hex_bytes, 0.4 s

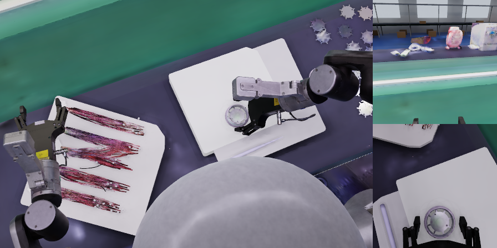R 127 996 280, -62 79 -1, -1 0 100, 68. L -315 914 267, -21 25 95, 98 -1 22, 69. Camera 1065, 0 97 25, 100 0 0

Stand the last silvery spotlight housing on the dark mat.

8098108218047FB80D8E7800800800800800800000
